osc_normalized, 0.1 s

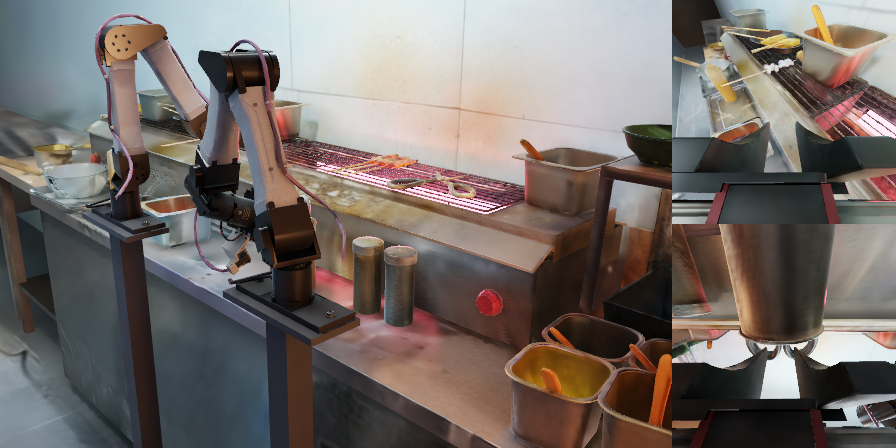R 233 12 176, 91 -7 -40, 9 100 2, 41. L 333 382 257, 50 86 -7, 87 -50 -1, 40. Camera -578 -1022 575, 64 70 -32, 74 -68 0

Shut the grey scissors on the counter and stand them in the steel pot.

[-0.060, 0.001, 0.021, 0.022, 0.001, -0.007, 0.06, 0.000, 0.000, 0.000, 0.000, 0.000, 0.000, 0.06]
